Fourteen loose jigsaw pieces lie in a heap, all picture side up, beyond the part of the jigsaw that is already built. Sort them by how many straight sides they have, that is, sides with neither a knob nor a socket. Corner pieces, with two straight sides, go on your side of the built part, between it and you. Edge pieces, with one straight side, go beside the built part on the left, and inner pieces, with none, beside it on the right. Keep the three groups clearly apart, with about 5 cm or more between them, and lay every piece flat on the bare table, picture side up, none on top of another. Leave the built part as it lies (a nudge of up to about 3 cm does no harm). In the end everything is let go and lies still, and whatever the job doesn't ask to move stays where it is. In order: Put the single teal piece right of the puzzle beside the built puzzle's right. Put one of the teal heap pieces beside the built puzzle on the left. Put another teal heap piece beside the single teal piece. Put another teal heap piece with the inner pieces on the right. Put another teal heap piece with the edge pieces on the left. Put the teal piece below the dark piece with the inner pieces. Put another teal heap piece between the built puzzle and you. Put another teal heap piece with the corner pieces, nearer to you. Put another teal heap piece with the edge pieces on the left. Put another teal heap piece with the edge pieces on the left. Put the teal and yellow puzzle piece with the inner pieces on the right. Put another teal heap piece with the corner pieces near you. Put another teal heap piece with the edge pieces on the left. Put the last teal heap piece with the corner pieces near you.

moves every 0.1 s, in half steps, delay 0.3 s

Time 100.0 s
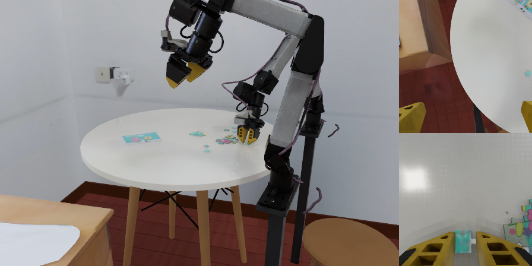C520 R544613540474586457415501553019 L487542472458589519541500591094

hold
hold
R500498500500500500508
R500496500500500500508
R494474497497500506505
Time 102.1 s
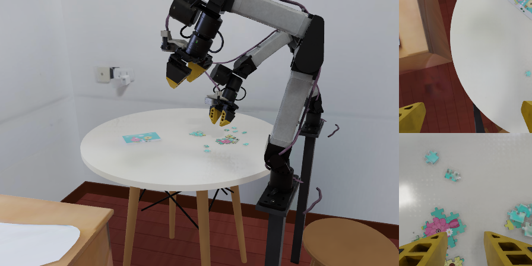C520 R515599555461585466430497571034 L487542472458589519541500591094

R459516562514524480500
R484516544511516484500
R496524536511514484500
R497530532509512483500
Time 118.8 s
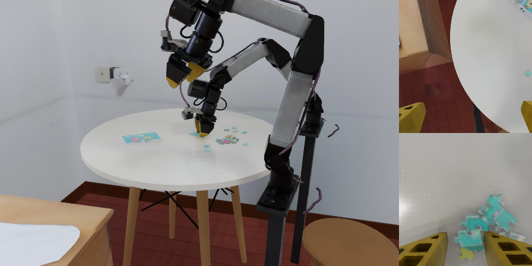C520 R500613564470595498472493596034 L487542472458589519541500591094

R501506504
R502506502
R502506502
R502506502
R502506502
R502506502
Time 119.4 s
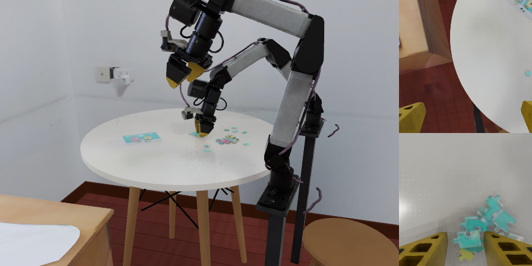C520 R500613564469595499473492596034 L487542472458589519541500591094

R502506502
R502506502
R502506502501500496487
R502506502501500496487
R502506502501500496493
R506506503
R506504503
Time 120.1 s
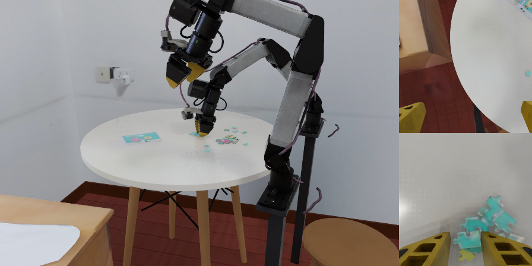C520 R499613564469595499473492596026 L487542472458589519541500591094

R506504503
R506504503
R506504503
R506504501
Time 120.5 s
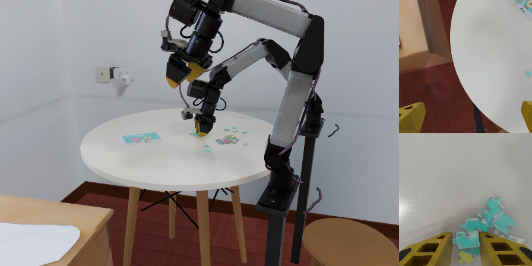C520 R499613564469595499473492596024 L487542472458589519541500591094

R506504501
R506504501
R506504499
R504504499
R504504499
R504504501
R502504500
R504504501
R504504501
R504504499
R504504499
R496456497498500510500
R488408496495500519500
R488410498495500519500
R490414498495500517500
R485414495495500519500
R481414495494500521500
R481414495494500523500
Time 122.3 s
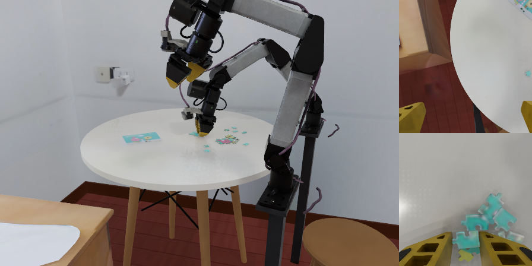C520 R500613565471596499472492596024 L487542472458589519541500591094

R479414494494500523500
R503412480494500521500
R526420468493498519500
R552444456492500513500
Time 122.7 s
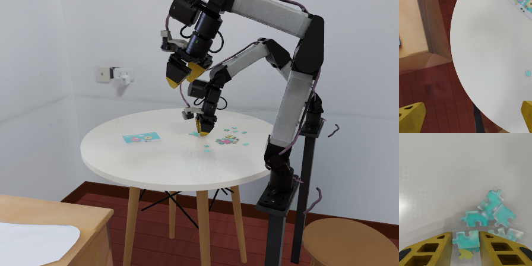C520 R501612565471596499472492596024 L487542472458589519541500591094

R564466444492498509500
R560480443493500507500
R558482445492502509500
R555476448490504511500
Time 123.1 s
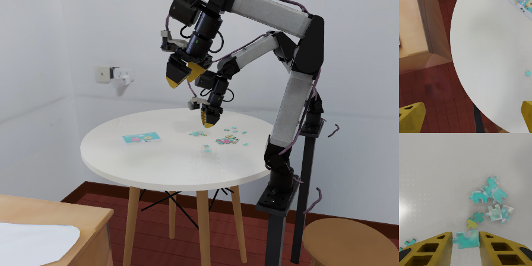C520 R509603561467594497472493596024 L487542472458589519541500591094

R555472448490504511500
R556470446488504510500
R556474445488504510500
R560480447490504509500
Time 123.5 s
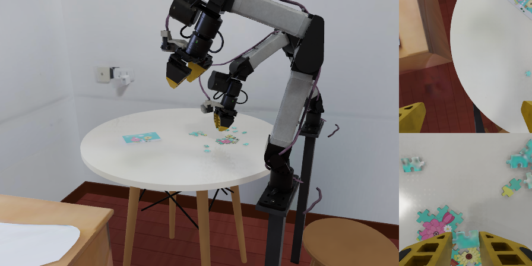C520 R520604555469595496470494595024 L487542472458589519541500591094

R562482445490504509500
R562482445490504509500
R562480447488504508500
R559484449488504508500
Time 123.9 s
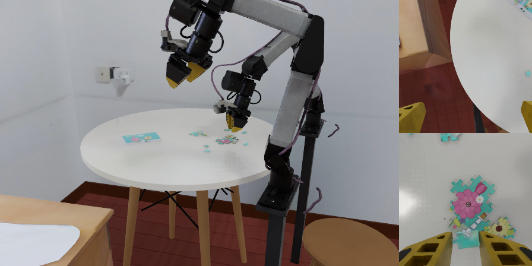C520 R532603547470595494470497595024 L487542472458589519541500591094

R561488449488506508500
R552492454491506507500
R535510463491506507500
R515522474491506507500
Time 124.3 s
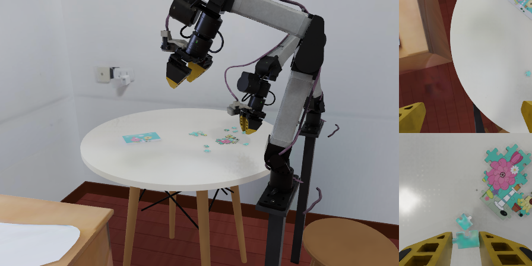C520 R545602540470595491468499595024 L487542472458589519541500591094

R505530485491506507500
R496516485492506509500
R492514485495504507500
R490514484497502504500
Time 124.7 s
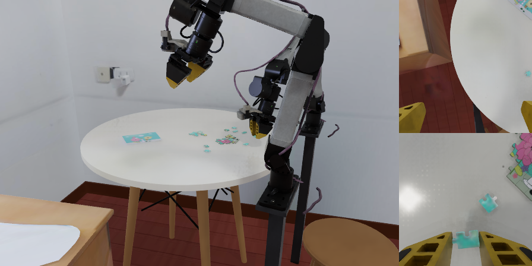C520 R553606536471595490469500595024 L487542472458589519541500591094

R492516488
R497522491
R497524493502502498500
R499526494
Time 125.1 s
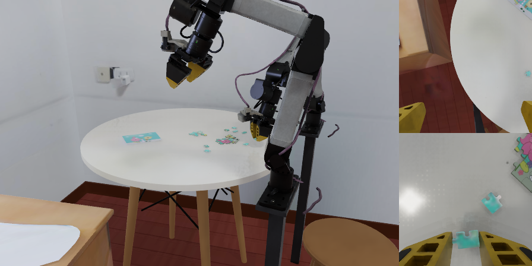C520 R553608536470595490470501595024 L487542472458589519541500591094

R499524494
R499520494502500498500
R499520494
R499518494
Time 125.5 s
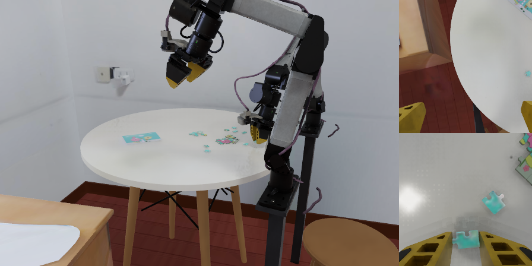C520 R554611536472595491471500596024 L487542472458589519541500591094

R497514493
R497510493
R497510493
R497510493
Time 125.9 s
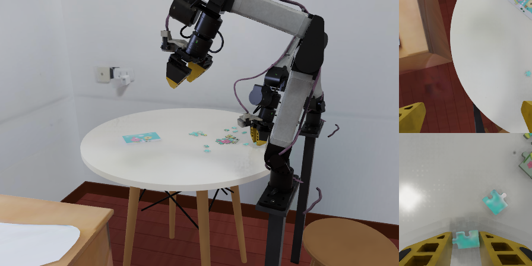C520 R554612536472596492471500596024 L487542472458589519541500591094

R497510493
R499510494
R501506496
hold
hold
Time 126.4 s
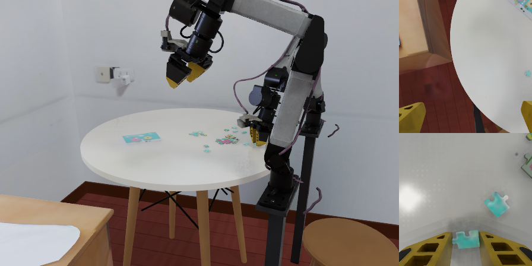C520 R553613536472596492471500596024 L487542472458589519541500591094

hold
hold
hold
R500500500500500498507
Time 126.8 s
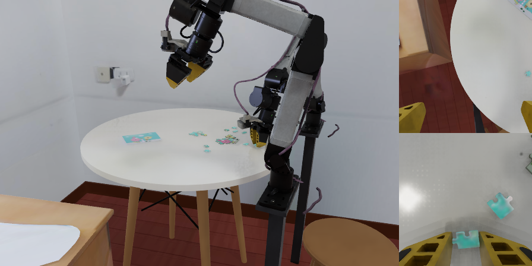C520 R553613535472596492470500596024 L487542472458589519541500591094

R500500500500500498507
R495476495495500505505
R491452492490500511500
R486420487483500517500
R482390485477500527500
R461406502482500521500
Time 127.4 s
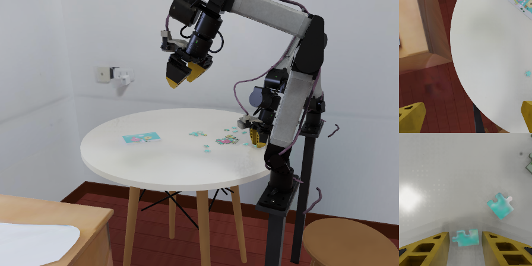C520 R553613535472596492471500596030 L487542472458589519541500591094

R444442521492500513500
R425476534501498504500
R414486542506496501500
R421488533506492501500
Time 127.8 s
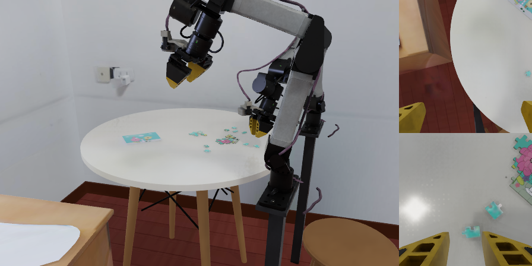C520 R550602534462591484471505596030 L487542472458589519541500591094

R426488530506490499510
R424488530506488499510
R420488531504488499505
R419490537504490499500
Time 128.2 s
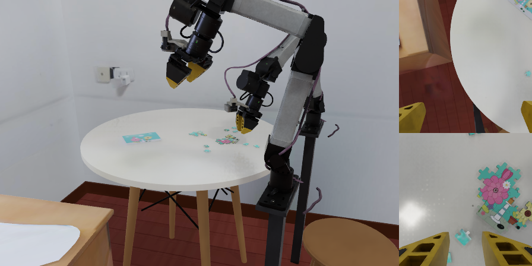C520 R536601542461591489474501597035 L487542472458589519541500591094

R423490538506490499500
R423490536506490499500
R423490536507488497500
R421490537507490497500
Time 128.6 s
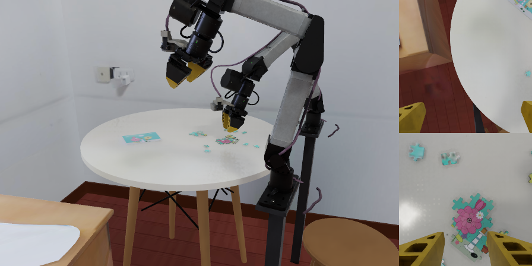C520 R523602548462592492474498597040 L487542472458589519541500591094

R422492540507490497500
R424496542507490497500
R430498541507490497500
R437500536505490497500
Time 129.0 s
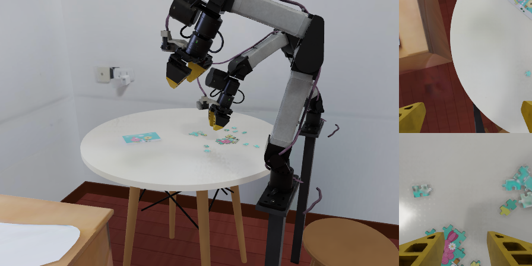C520 R511602554462592495473495596040 L487542472458589519541500591094

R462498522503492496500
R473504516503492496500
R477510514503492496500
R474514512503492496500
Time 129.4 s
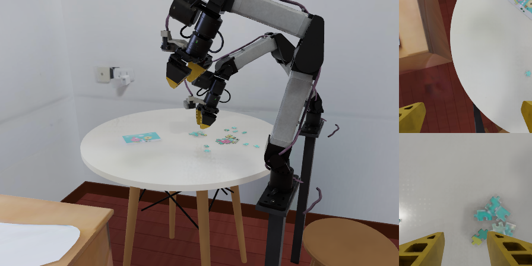C520 R499603560462592498473491596040 L487542472458589519541500591094

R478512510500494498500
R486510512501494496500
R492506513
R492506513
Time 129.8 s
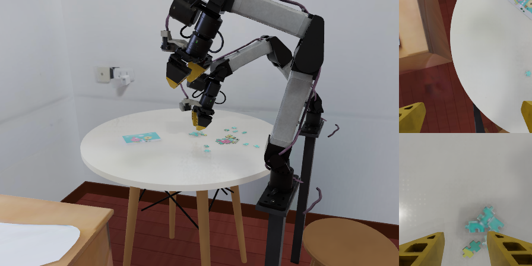C520 R496606562464593499471490595040 L487542472458589519541500591094

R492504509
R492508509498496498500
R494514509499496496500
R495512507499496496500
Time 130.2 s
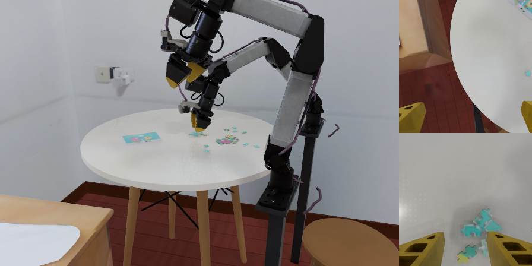C520 R495607564465594500470489595040 L487542472458589519541500591094

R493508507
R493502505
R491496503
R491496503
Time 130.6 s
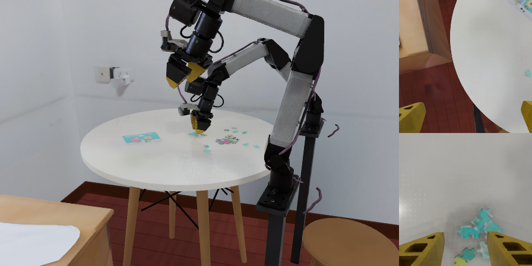C520 R496610564467594500470489595040 L487542472458589519541500591094

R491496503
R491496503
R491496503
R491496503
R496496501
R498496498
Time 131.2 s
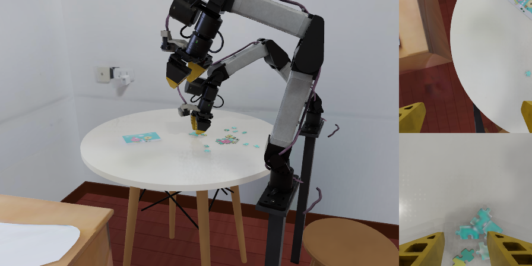C520 R496610565467594500470489595040 L487542472458589519541500591094

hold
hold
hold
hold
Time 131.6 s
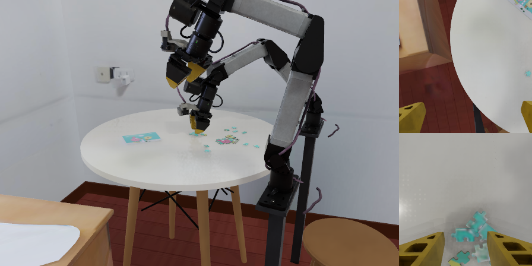C520 R494609565466594499469490594040 L487542472458589519541500591094

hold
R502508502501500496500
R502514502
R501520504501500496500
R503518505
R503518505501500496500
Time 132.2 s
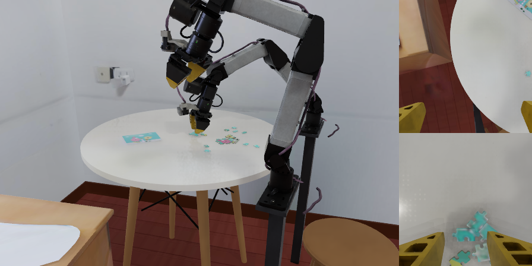C520 R494610565467594499469490594040 L487542472458589519541500591094

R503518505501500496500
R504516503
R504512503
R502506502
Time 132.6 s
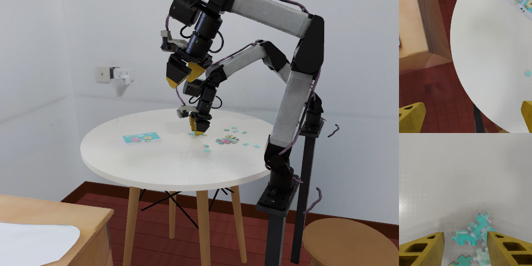C520 R495612565469595499468490594040 L487542472458589519541500591094

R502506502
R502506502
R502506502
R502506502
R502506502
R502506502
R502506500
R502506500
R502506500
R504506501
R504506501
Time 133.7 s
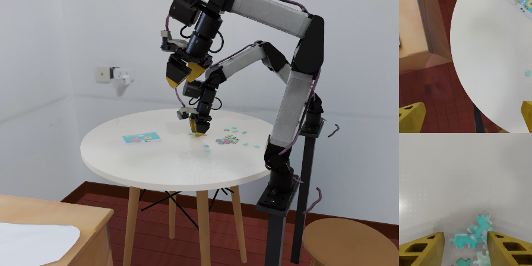C520 R495613566469595499468490594040 L487542472458589519541500591094

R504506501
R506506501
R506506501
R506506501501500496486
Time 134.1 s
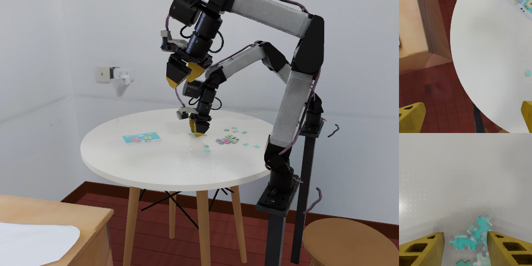C520 R494613566469595499468490594040 L487542472458589519541500591094

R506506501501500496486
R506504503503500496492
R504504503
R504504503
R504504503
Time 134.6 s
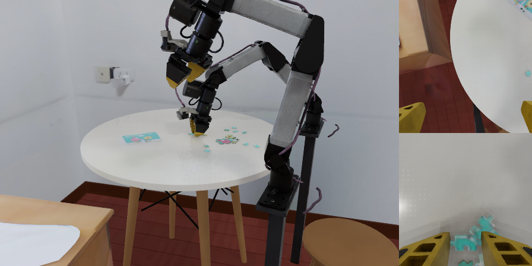C520 R495613565469595498468492594029 L487542472458589519541500591094

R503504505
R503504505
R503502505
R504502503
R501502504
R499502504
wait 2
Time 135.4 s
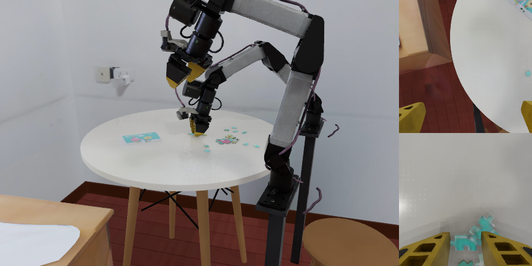C520 R495613565469595498468492594029 L487542472458589519541500591094

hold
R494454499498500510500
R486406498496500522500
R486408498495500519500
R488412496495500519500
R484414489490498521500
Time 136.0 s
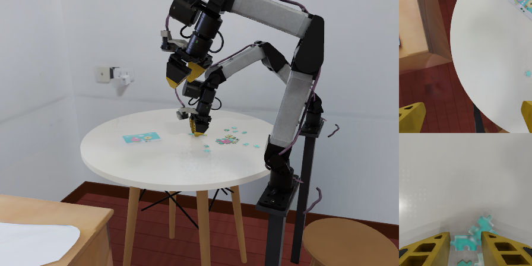C520 R495613566470595500468490594029 L487542472458589519541500591094

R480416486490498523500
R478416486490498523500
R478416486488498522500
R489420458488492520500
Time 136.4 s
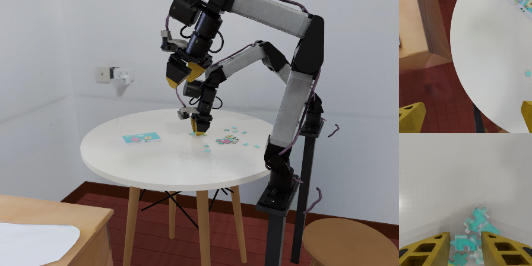C520 R496613567471596502468489594029 L487542472458589519541500591094

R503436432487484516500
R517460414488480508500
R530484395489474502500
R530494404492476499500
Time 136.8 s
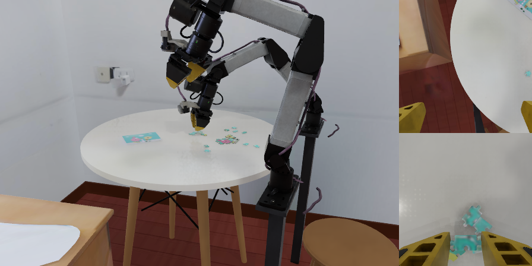C520 R495606566466594500469488594029 L487542472458589519541500591094

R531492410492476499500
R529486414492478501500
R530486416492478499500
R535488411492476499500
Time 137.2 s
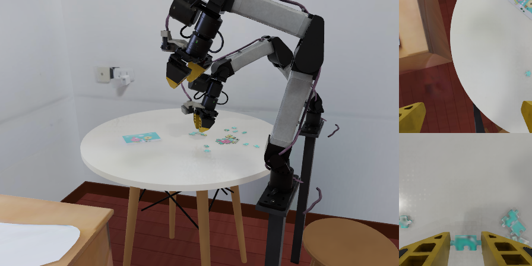C520 R500604553466594494458491590029 L487542472458589519541500591094

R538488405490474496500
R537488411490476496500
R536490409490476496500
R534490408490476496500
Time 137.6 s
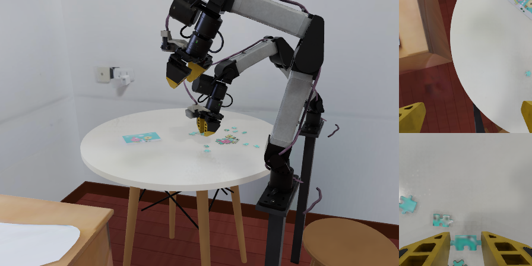C520 R505605539469594488447493584029 L487542472458589519541500591094

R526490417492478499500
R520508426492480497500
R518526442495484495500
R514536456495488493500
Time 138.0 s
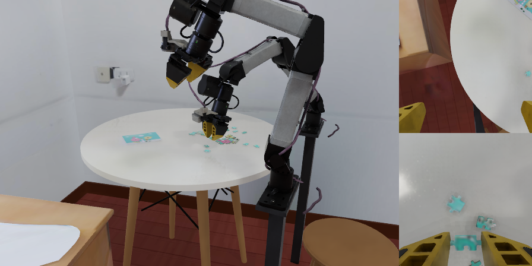C520 R510604528472594483438495579029 L487542472458589519541500591094

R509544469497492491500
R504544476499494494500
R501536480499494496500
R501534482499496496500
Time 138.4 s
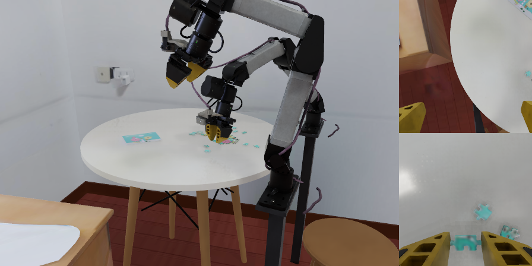C520 R513604522474594480433497574029 L487542472458589519541500591094

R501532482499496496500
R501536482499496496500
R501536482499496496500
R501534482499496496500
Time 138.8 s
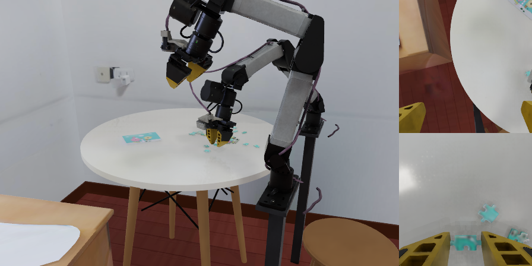C520 R514608521476595481432498574029 L487542472458589519541500591094

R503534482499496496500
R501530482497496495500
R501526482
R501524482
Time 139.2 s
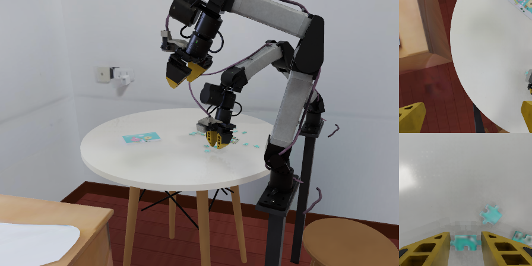C520 R514610522477596482432498574029 L487542472458589519541500591094

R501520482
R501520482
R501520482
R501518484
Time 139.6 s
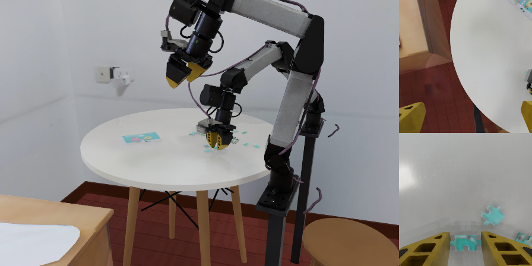C520 R514611522478596482432498573029 L487542472458589519541500591094

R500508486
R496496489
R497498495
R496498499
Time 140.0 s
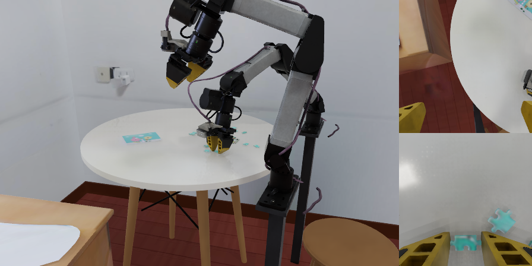C520 R515614520480596481431500573029 L487542472458589519541500591094

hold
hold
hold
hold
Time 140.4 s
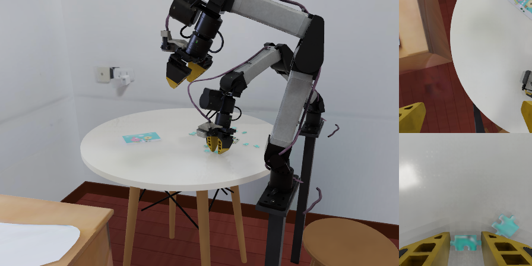C520 R515613519480596479431501572029 L487542472458589519541500591094

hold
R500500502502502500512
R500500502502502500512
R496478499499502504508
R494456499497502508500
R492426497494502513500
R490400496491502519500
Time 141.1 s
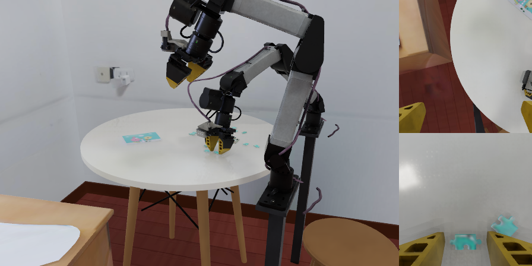C520 R514613519479596479431501572040 L487542472458589519541500591094

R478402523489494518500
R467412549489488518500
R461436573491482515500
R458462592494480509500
